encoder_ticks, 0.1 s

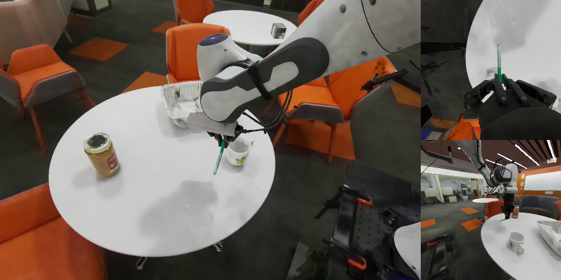R joints 32 38 -33 -106 17 129 73, 601 -8 176, -15 -11 -98, 98 11 -16, 18. Camera 410 472 707, 31 -63 -71, -86 -51 7
2409,2476,1667,843,2240,3515,2875,18

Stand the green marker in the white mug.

2499,2460,1564,807,2141,3500,3038,0
